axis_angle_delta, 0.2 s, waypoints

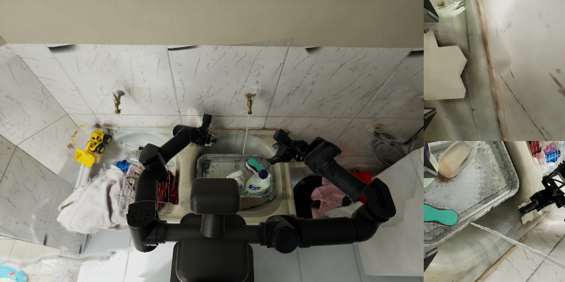R 414 -274 202, 31 53 -79, 87 -50 0, 79. L 600 54 6, 43 -7 -90, -23 -97 -4, 95. Camera -147 -4 1326, 49 1 -87, 2 -100 0

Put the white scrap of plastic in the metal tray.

right position: 0.0 0.0 0.0; gripper: 8.0
left position: 0.0 0.1 -0.3; rotation: 0.94 -0.34 0.04 0.2; gripper: 9.6
